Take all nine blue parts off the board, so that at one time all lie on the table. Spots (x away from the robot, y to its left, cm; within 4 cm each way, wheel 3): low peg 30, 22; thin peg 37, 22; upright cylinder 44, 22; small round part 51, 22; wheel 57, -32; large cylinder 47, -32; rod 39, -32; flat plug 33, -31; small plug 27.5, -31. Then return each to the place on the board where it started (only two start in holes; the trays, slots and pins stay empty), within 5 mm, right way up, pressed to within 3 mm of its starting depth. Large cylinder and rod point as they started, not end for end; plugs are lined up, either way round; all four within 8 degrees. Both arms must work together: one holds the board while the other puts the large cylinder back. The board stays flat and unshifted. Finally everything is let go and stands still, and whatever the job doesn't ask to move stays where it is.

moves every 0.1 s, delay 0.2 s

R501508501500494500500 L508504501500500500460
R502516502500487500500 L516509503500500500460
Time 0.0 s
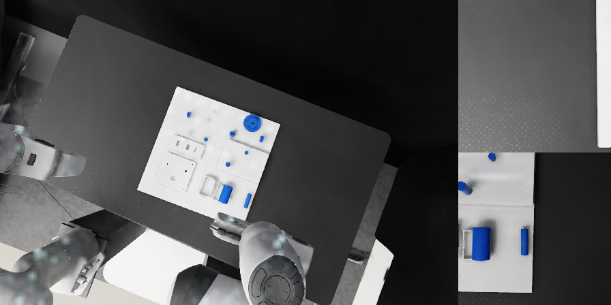C588 R512654209502600500595498467078e474569099 L396652254500600503594501465079e357569143

R503525503500480500500 L529516505500500500476
R504534504499475500500 L540523506
R504540504498473501500 L548529507497499500510
R504543505498472501500 L551532507496498500500
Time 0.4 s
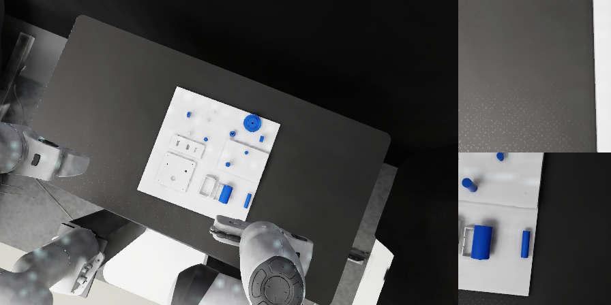C588 R513656210502600502598498478078e475569100 L399653254500600505593502464033e357568145

R504543506498471500500 L551532509496498499500
R504543506498471500500 L551531511496498499500
R504542505497471500500 L551530511496498499500
R503541505497471500500 L551529511496498499500
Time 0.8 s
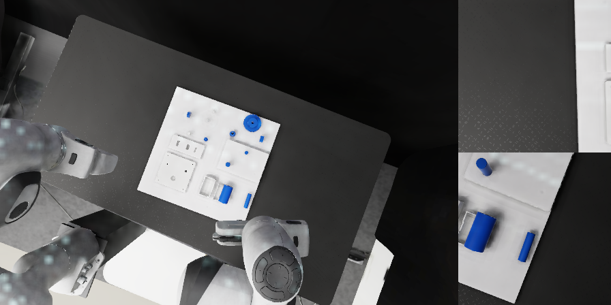C588 R514665211502600502600498505078e479566105 L411660256499600505593503464038e361565154

R504541505498471500500 L552529510496498499500
R504541505498471500500 L552530510496498499500
R504542505498471500500 L552530510496498499500
R504542504498471500500 L551530510497498499500
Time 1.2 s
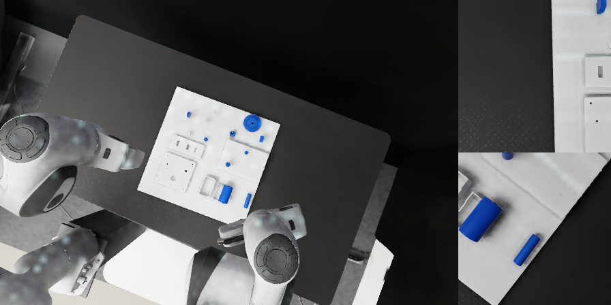C588 R514674212501600502595499530078e483564112 L422666258499600505593502464038e367562164

R504542504498471500500 L551531510497498499500
R504542504498471500500 L551531510497498500500
R504542504498471499500 L550531510497498500500
R504542504498471499500 L550531511
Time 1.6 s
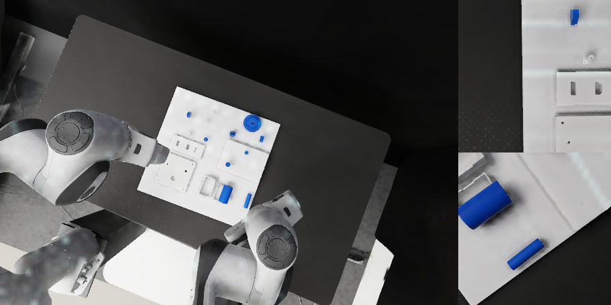C588 R516684213500600502581499558078e488562124 L437673260500600503593501464038e375562177

R504542504498472499500 L549531512
R504542504498472499500 L549531512
R504542505498472500500 L549532511
R504542506498472500500 L549532511
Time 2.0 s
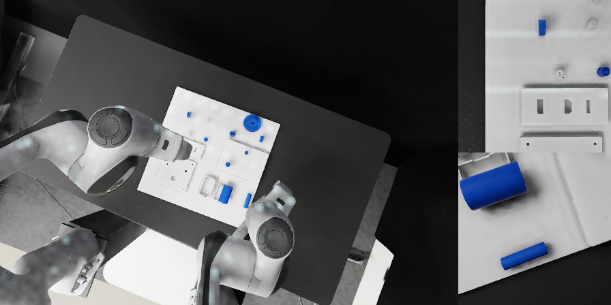C588 R516694214500600502562499579078e491562135 L450680262501600502594499465038e382565189

R505537507498476500500 L549532511
R505533507498480500500 L549532511
R505524506498487499500 L549532512
R503516505498493499500 L550532512
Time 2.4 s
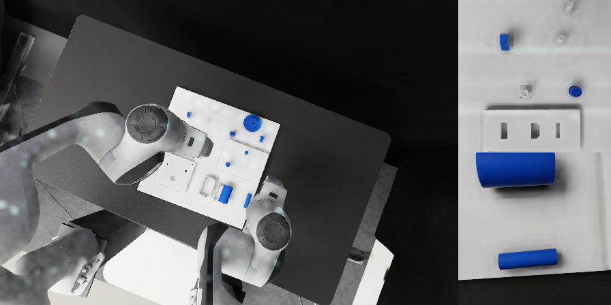C588 R517703214499600501541499591078e493564146 L461686264501600501594500465038e388568198

R501510504499497499500 L549532512
R500507504 L549533512
R500506503 L547532513499499501500
R500506502 L543531512
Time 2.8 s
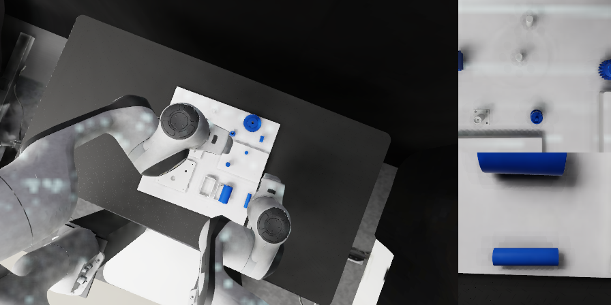C588 R518707215500600500532500595078e493565153 L474693266501600501594499465038e396575207

R500506502 L534526511
R501506501 L528523510500499503500
R501504501 L524519509500499503500
R501502500 L521516508501499503500
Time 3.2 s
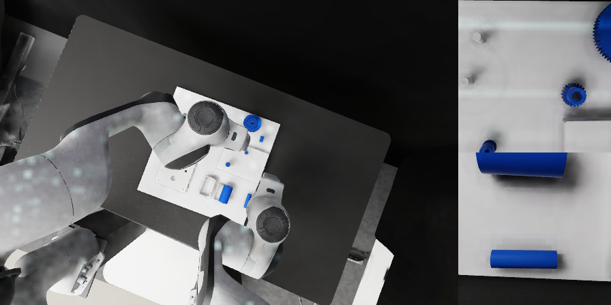C588 R518707216500600500531500595078e493566154 L486700268503600500594497465038e404582214

R501500500 L518514507501499503500
L515513505501499503500
L511512504500499503500
L510512504501499503500
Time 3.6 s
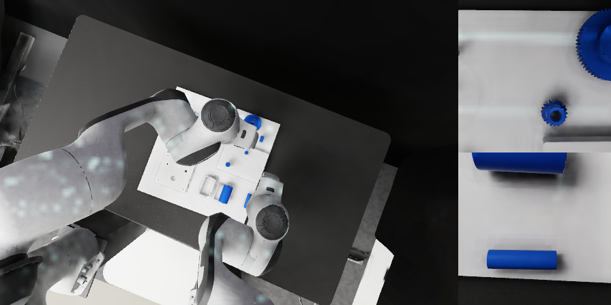C588 R518709216500600499531501595078e492566156 L493703269503600499594497465038e409587217

L510512504501499503500
L510512504
L510512504
L508510504
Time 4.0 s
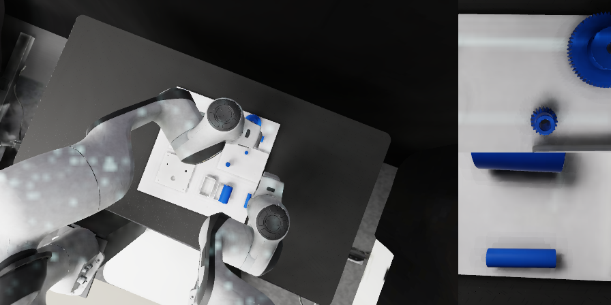C588 R518709216500600499531501595078e493566156 L495704270503600499594497466038e410589218

L505509503
L503508503
L502508502
L502507502
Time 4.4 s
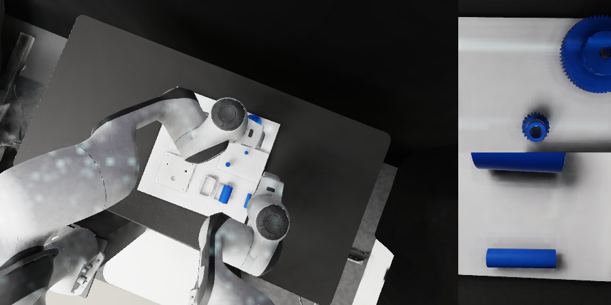C588 R518709216500600499531501595078e492566156 L497705270502600499594497466038e412591218

L502507502
L502507502
L502505501
L501503501
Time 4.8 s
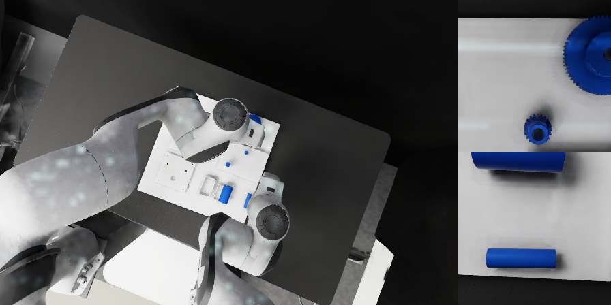C588 R518709216500600499531501595078e492566156 L497706271501600500594499466038e412591218

hold
hold
L499498500
L499498500
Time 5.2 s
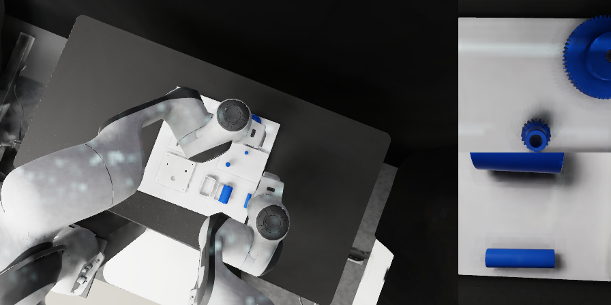C588 R518709216500600500531500595078e492566156 L498708271500600500594500466038e413593219

R499500498 L499498499
R499501498 L499498499
R499501498 L499498499
L499498499
L499498499
L499498499
L499498499
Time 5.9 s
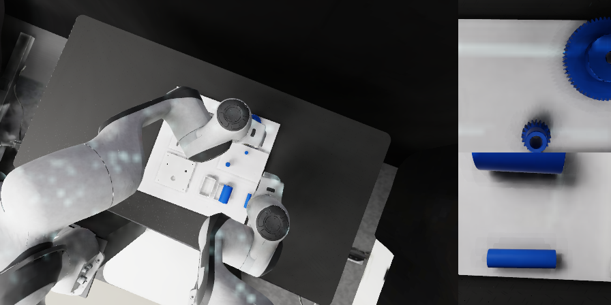C588 R518709216500600499531500595078e492566156 L498708271500600500594500466038e413593219

L499498499
L499498499
L499499499
L499499499
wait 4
R495504501 L500508500
R491509502 L502516502
R484518503 L503529504
R480527504500500500500 L505541506
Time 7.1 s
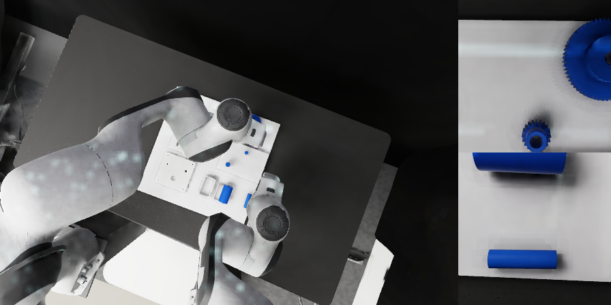C588 R518709216500600500531500595078e492566156 L498707271500600500594500466038e413593219

R483535505 L506545506
R489541504499501498500 L508545507
R498542502498501498500 L508536506
R504541500 L508527506
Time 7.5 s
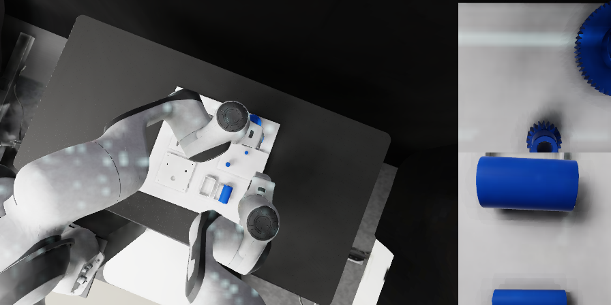C588 R511712216498600501531500595078e491567159 L496715271499600499594501466038e415596220

R507533501 L508518506
R507527503 L508511507
R506520505 L508508507
R505515507 L508508507
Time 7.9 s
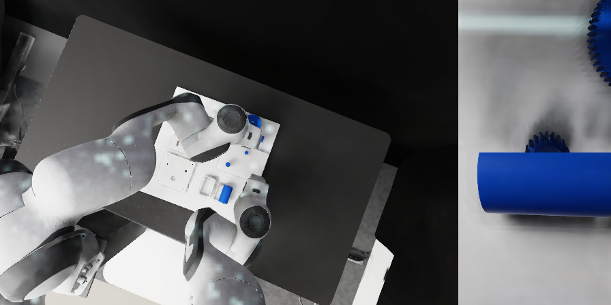C588 R509720214499600500532501595078e491571168 L496721270499600499594501466038e417599222

R505512508 L508508507
R505511508 L507509506
R504512508 L507509506
R504512508 L505508504
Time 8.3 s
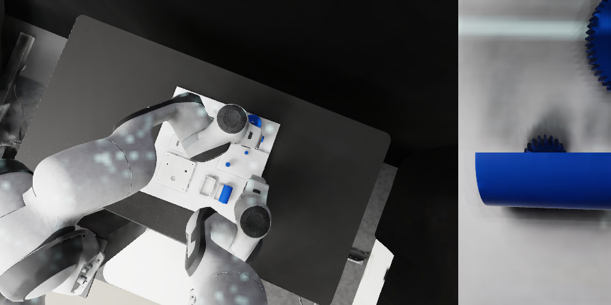C588 R509721214499600499532501595078e492572170 L497721271499600499594501466038e417600222

R504511506 L504505503500500499462
R503509503 L502502501500500500462
R502506501499500500460 L500499501500500500478
R500502500500500500460 L497499498499500500486
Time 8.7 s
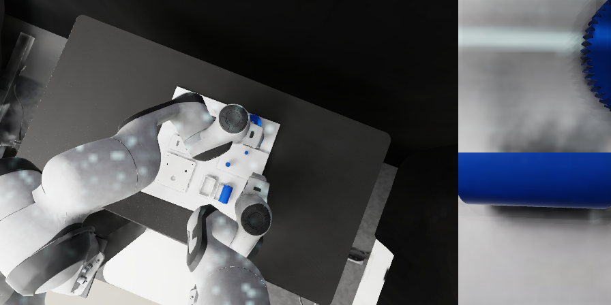C588 R510723215499600500532500595078e493573172 L499723272500600500594500466018e418602223

R499499500500500500460 L497499498499500500486
R499498500500500500460 L498498498499500500486
R499498499500500500460 L498498498
R499498499500500500460 L498498498
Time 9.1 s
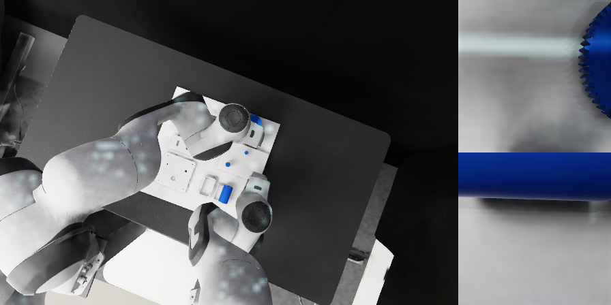C588 R511724216499600499532501595049e493575174 L499723272500600500594500466014e418602223

R499498499 L496489497
R499498499 L495481496
R499490497 L488470498
R498481496 L482459499
R502469497 L467460501
R503457498 L453465501
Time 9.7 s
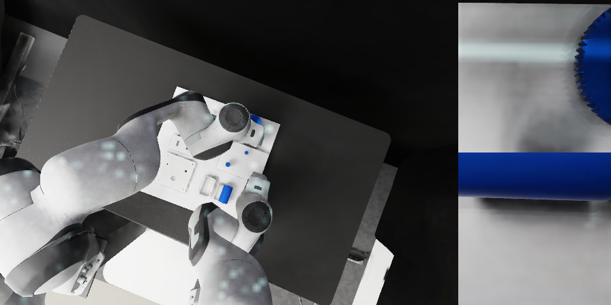C588 R511724216500600499532501595049e493574173 L499721273501600501594500466014e417601223

R512456501 L443475500497501501490
R520461502 L438483499497502501490
R528473503 L439488498497503500490
R534486505499502501490 L441490498497503499490
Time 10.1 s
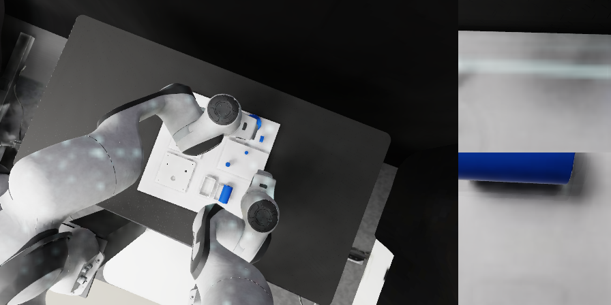C588 R514718218501600499531500595049e492571168 L493714277500600503595501468014e413595222

R535502507 L442490498497503499490
R535515508498501500490 L443490498497502499490
R525529505 L443489498498502498490
R515540504 L443489498498502498490
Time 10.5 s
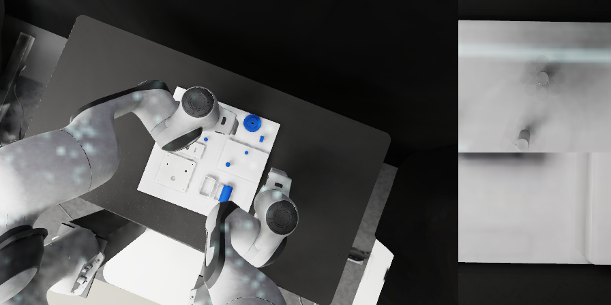C588 R525712220500600502533498594049e494569163 L476714281499600502595502468014e406590222

R506539504 L443489497498502498490
R502534504 L443489497497502498490
R502522503 L443489497497501498490
R502511503 L442489498498501498490
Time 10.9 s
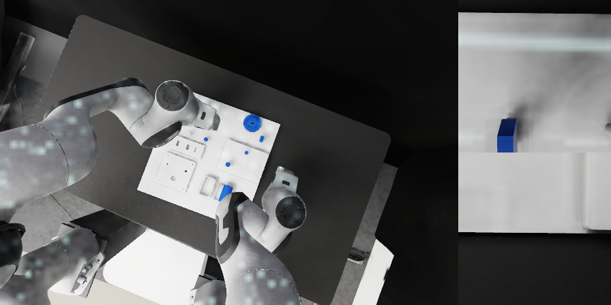C588 R529720220500600500534500594049e498574171 L462713284499600502594502467014e400586222

R503504503 L444490498498501498490
R502500503 L444490497498501498490
R502499502 L445490497498501498490
L447490496498501498490
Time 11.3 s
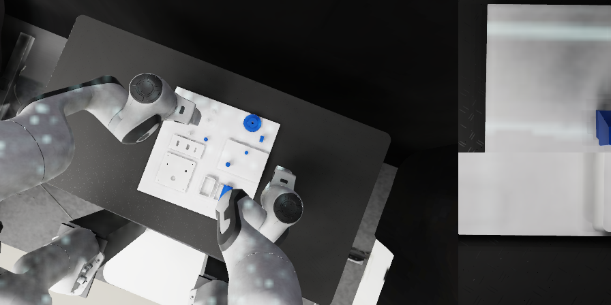C588 R529724221500600499534501594049e499577176 L448713288498600502594502467014e394583222

L447492496498501498490
L448494496498502498490
R500502500 L450501496498502498490
R500504500 L453505495498501497490
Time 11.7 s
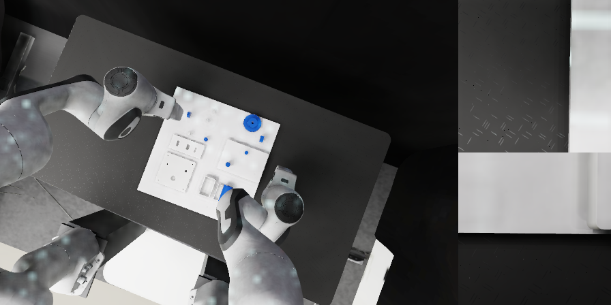C588 R530724221500600499534501594049e500577176 L436713291498600501594502467014e389582222

R499505500 L465505492498501497490
R500505500 L475510490498501497490
R500505500 L484514490498501497490
R500504500 L488517490498501498490
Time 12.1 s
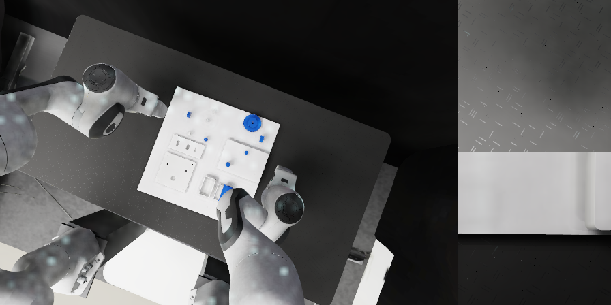C588 R530724221500600500534500594049e500577176 L422715294498600501594502467014e385581224

R500503500 L490516491498501498490
R501503500 L492516492
R501503500 L494513493
R501503500 L495511493
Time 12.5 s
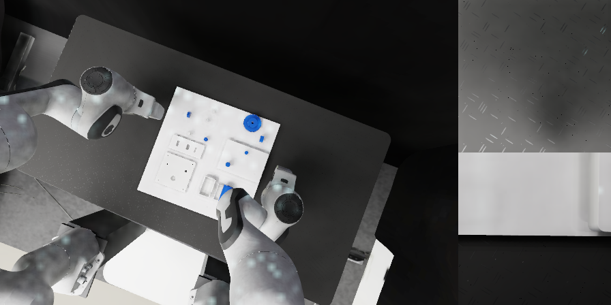C588 R530725221500600499534501594049e500577176 L419720293498600501595502467014e384583226

R500503500 L496507494
R500503500 L496504495
L496501495
L496500496
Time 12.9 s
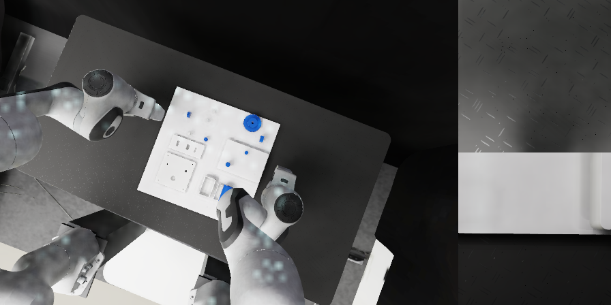C588 R530725221500600499534501594049e500578177 L419723293499600500595501468014e385584227

R500501500 L496500496
L497500496
L498500495
L498500495
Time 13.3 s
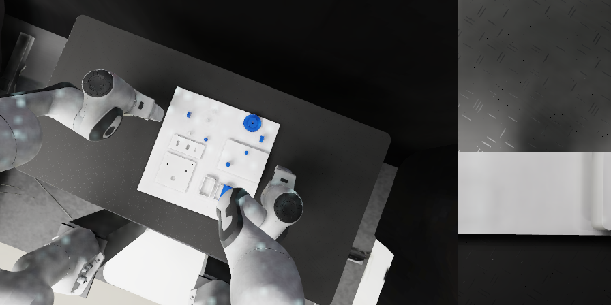C588 R530726221500600499534501594049e501578177 L419723293499600500594501466014e385585228

L498501495
L499503496
L499504497
L499505498
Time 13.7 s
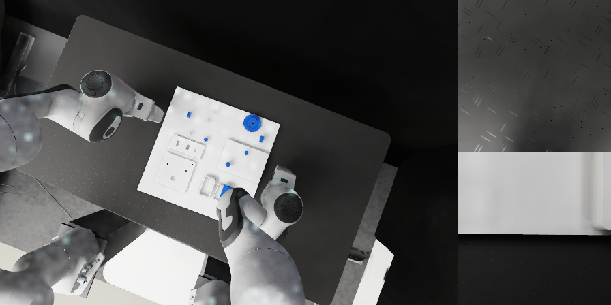C588 R530726221500600499534501594049e501578177 L418724292500600499594500466014e385585228

L500504499
L500503500
L501502501
hold
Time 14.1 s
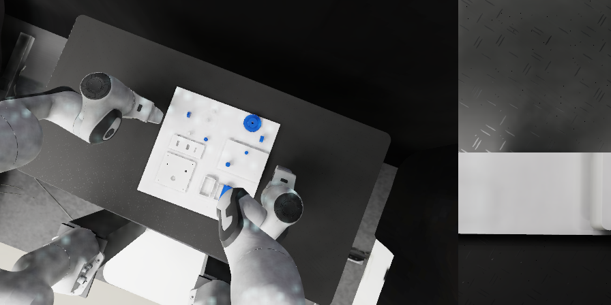C588 R530726221500600499534501594049e501578177 L418724291500600499594500466014e385585228

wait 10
R500499500500500500528 L501501501500500500524
R500496500500500500528 L501501501500500500524
R500496500500500500527 L500501501500500500523
R500496500500500500508
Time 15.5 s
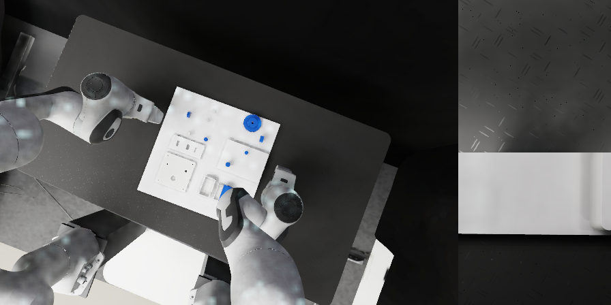C588 R530726221500600499534501594059e501578177 L418725291500600500594500466025e385585228

R500495501 L499491499
R500494502 L498483497
R500485500 L498470496
R499475499 L498458495
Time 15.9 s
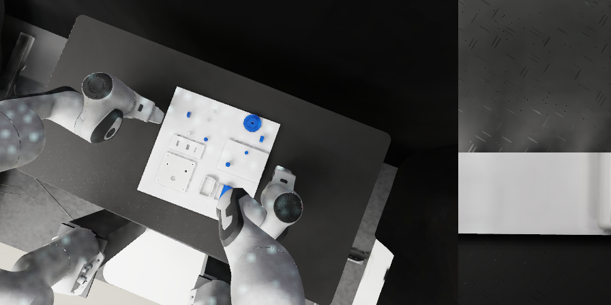C588 R530726221500600499534501594074e501579178 L418726291500600499594500466039e385586229

R498464501501504500500 L496449492
R496453504500507501500 L495446488
R490450511500515501500 L492454483
R486451516500521501500 L489465478
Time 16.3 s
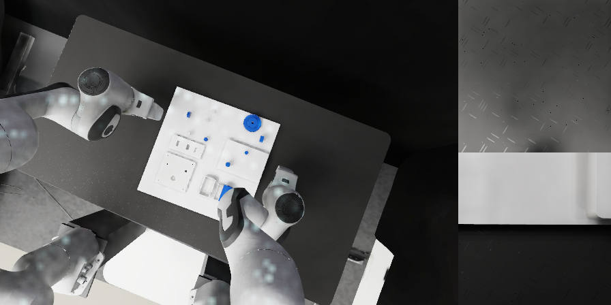C588 R531725221501600499535500594074e500578177 L419720293500600500594500467039e384583226

R483459522500525501500 L488478478
R482468525500527501500 L488486481
R484476528499528501500 L490491484
R486482530498529501500 L491491487
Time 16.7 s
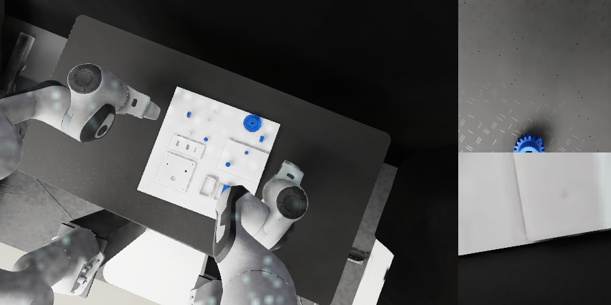C588 R529714227500600500553500585074e495572170 L419710292500600501594500467039e383577219

R487485531498529501500 L492491488
R489488532498529500500 L493491489
R490492532498529500500 L493491490
R490495533497529500500 L495492492
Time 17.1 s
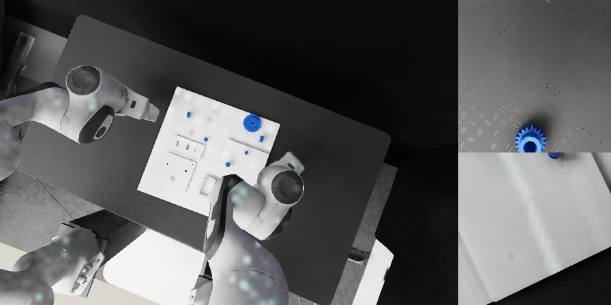C588 R525709237499600502575500567074e492572170 L418710290500600500594500466039e382576218

R490497534497529500500 L497494495
R489496535497530500500 L499497498
R489496536498530500484
R489495536498531500484 L501502501
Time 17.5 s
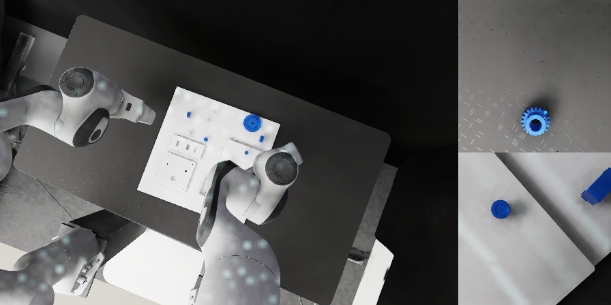C588 R522708247499600501590500544074e490574174 L416708288500600500594500466039e381574215

R489494536498531500494 L502503502
R490493536498531500510 L502503502
R490493536498530500500 L501503502
R491493534498529500500 L501503502
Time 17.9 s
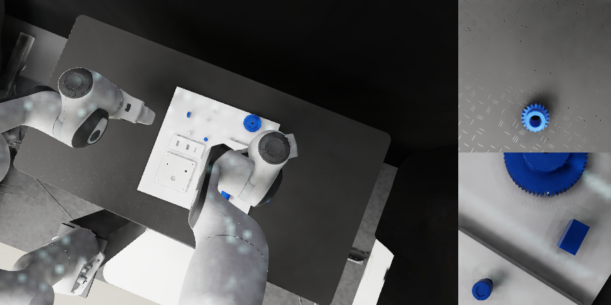C588 R518708258499600501599500517059e486578179 L416707287500600500594500466039e380574215

R493493526498522500500 L501503502
R494493522498520500500 L501503502
R495493518498518500500 L501503502
R496492516498517500500 L501503502
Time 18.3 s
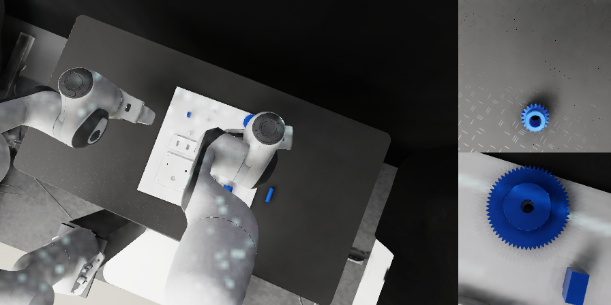C588 R516708267499600501600501493058e484581184 L416707287500600500594500466039e380574215

R496491515498515500500 L501503502
R497491512499513500500 L502502503
R497491511499512500500 L502501503
R497491510498511500500 L502500503
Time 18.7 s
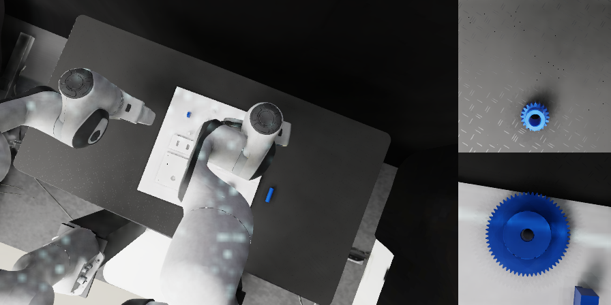C588 R514708272499600501598501479058e482584186 L416708287500600499594500466039e381574215

R496491510498511500500 L501500503
R497491509498510500500
R498491507499508500500
R499491504499507500500
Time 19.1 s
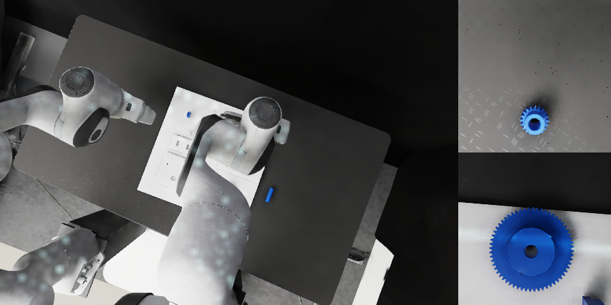C588 R514708274499600501596501473058e482585187 L416708288500600499594500466039e381574215

R499491501498505500500
R499490500498505500500
R499490500498504500500
R499490501499504500500
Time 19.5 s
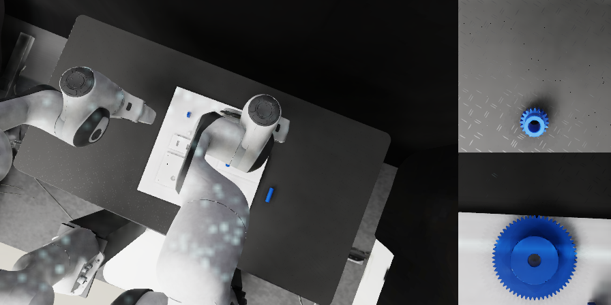C588 R513708276499600501595501469058e481586188 L417708288500600499594500466039e381575216

R499491501499503499500
R499493500
R499495498
R500497497
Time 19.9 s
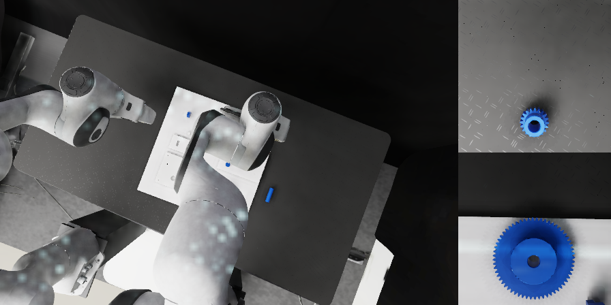C588 R513707276499600500594501467058e480586188 L417708288500600499594500466039e381575216

R500498497
R501498497
R500498497
R500498497
R500498497
R500498497
R500498497
R500499497
R500500497
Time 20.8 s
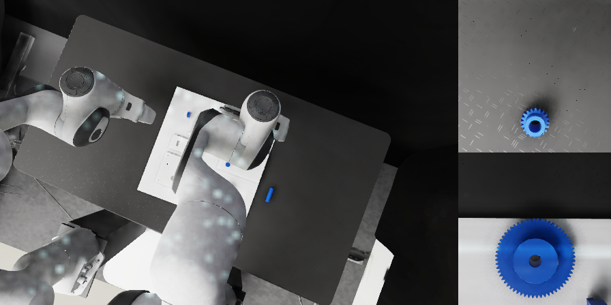C588 R513706277500600500594500466058e480585188 L416708288500600499594500466039e381575216

R500500498
hold
hold
hold
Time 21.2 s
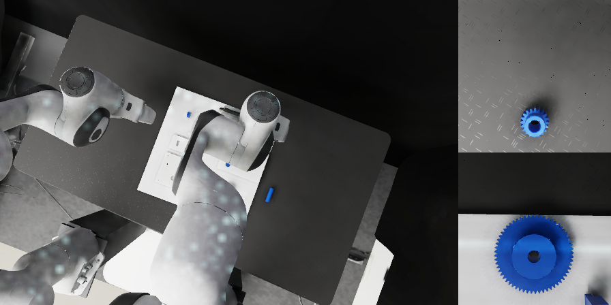C588 R513706276500600499594500466058e480585187 L416708288500600499594500466039e381575216

hold
R502506506
R503510511
R506519519
R509528527
R510537530
R510545530
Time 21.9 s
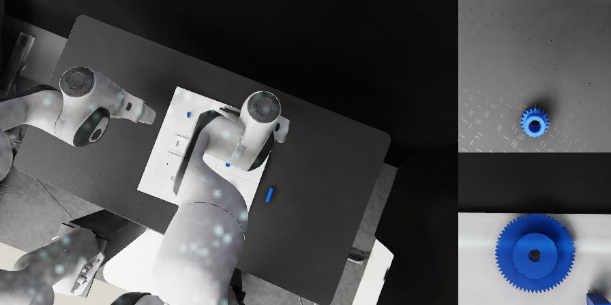C588 R513706276499600499594501466058e481586188 L416708288500600500594500466039e381575216

R508545524
R505542520
R503533515
R501525512
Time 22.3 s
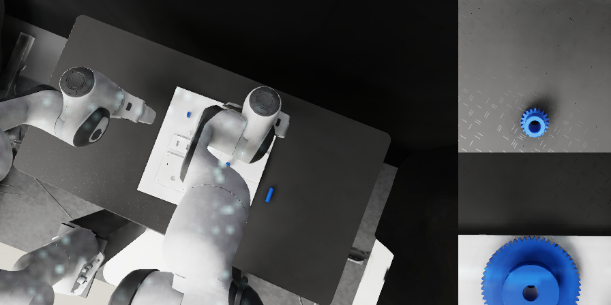C588 R515713280500600498594500466058e482591193 L416708288500600500594500466039e381575216

R501517512503501501500
R501512512503501502500
R502511512503501502500
R502510512503501502500
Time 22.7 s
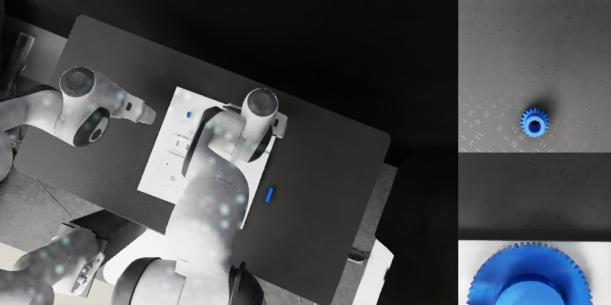C588 R515720280501600497594498466058e482595196 L416708288500600500594500466039e381575216

R502510512503500501500 L508500495
R502510512503500501500 L516499492
R502510511 L528499486
R502509508 L537498481
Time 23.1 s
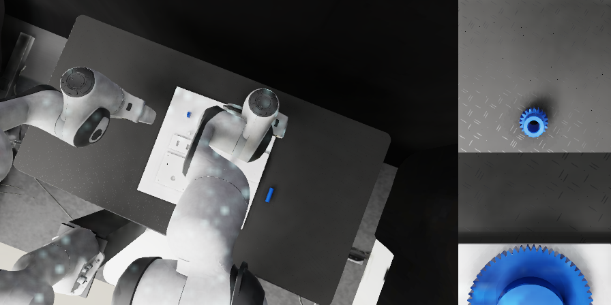C588 R515720281500600498594500465058e482595197 L417708288500600500594500465039e381575215

R502507505501499500460 L542498478
R501503502500499500460 L544498477
R500499501500499500460 L544497478
R500500498499500500469 L543497479
